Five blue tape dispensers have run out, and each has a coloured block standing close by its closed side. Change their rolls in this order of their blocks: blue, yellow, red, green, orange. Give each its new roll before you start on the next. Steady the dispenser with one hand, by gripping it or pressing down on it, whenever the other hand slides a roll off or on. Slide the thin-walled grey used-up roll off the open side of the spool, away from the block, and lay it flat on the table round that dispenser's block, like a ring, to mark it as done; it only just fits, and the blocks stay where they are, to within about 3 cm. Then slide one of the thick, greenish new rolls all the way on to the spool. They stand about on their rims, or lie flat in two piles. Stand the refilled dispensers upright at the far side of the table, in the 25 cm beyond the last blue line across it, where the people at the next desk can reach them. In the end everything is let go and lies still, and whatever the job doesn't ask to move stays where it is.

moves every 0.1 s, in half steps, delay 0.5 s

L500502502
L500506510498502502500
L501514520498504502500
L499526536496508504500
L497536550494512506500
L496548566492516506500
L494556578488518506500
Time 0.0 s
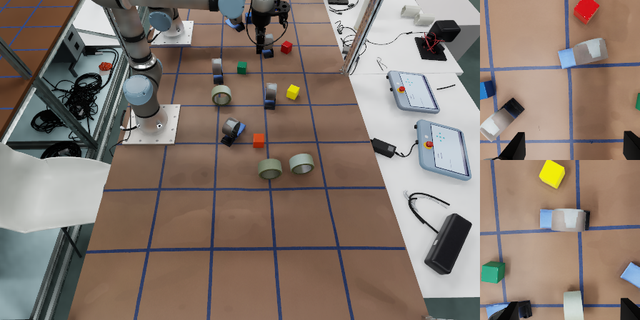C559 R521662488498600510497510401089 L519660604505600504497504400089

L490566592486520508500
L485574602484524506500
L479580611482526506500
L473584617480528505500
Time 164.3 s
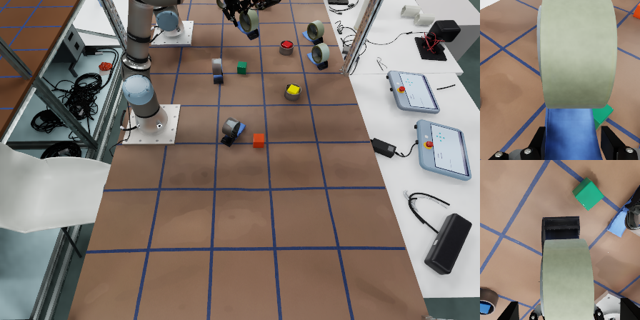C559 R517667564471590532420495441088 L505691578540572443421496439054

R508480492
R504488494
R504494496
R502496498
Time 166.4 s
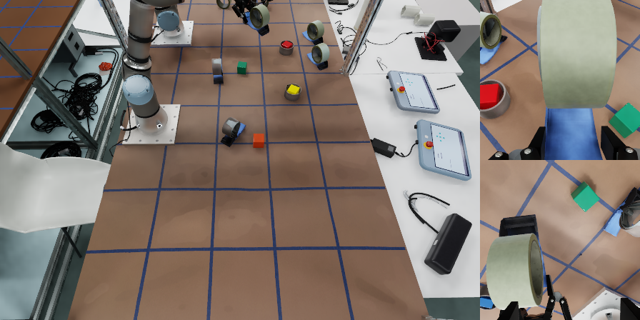C559 R519660561471590532420495441088 L522691587545573449428497431054

L656540634502466498490
L695564683502454496490
L648554642502464498490
L679580689502454496490
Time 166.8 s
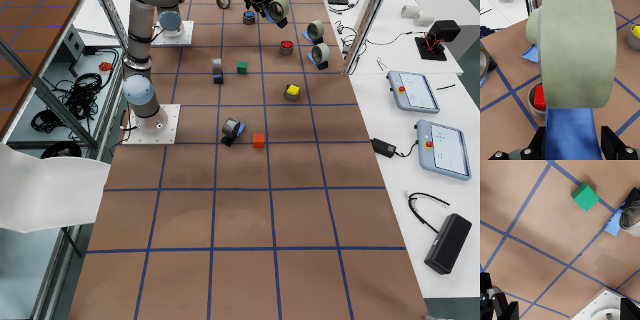C559 R519660561471590532420495441088 L545693603553574458440498420054

L634564646502464496490
L657590686502456494490
L664612714500450494490
L631596677500458494490
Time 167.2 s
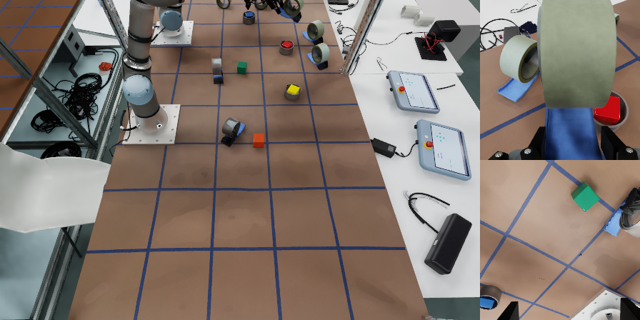C559 R519660561471590532420495441088 L567698621559574468454499411054

L627610691500456494490
L611612683500458492490
L595608670500460492490
L572590638500468494490
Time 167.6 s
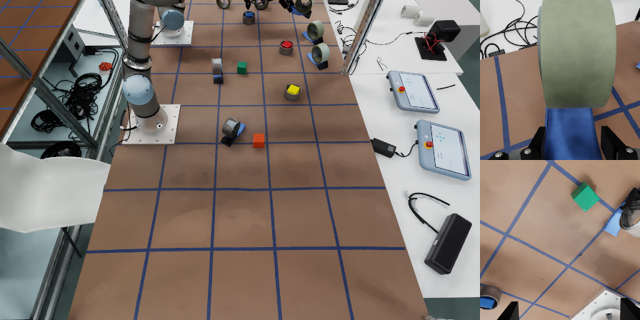C559 R519660561471590532420495441088 L588708644565573481472500404054

L547564595500478496490
L528538557500486498490
L515520532500492498490
L506510516
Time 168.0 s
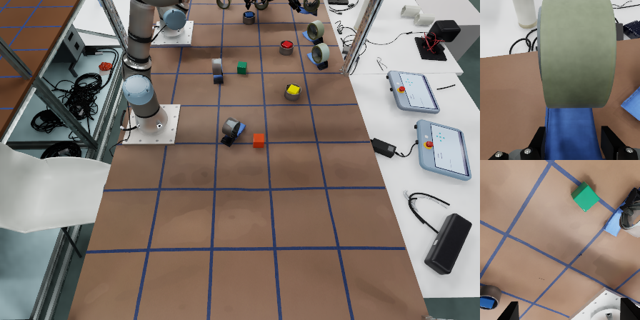C559 R519660561471590532420495441088 L602719664569572492487501401054

L504506508
L502502504
hold
hold
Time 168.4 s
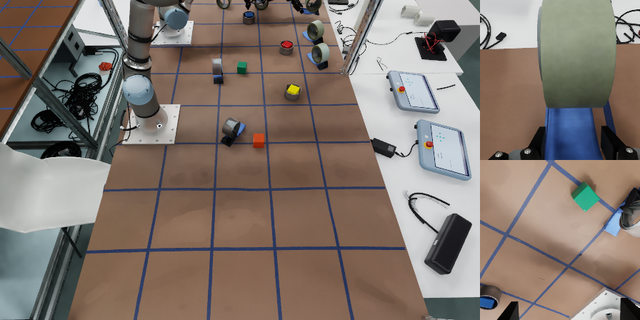C559 R519660561471590532420495441088 L609728677571570499498501400054

hold
hold
hold
L500508500500500498490
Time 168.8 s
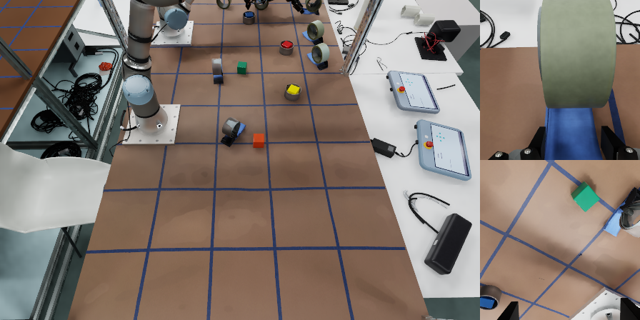C559 R519660561471590532420495441088 L609729678572570500499501400054

L500516500500500494490
L502524500500500492490
L502530498500500490490
L500534498498500492490
L500536498
L498534498
L498532498
L498526498
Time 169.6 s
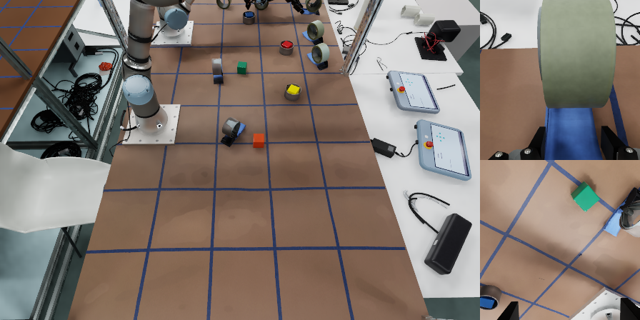C559 R519660561471590532420495441088 L610730679573568500500501400054

L498522498
L498516498
L500510500
L500506500500500500535
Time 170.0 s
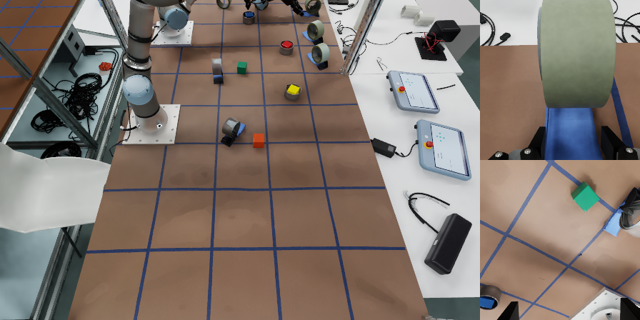C559 R519660561471590532420495441088 L610735679575566500500500400054

L500504500500500500535
L500504500500500500535
L500502500500500500535
L500502500500500500527
